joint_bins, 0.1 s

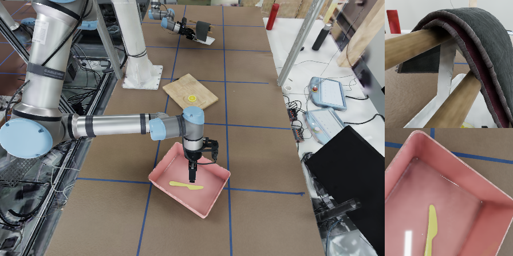R joints 73 -104 107 -84 113 18, 412 -806 169, 1 -34 -94, 2 -94 34, 87. L joints 1 -73 -93 -138 -23 -102, 360 542 22, 91 5 -41, 5 -100 0, 63. Camera 434 -1137 996, -4 57 -82, 100 7 0

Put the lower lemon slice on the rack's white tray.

128 128 128 128 128 128 255 132 131 123 138 130 119 184
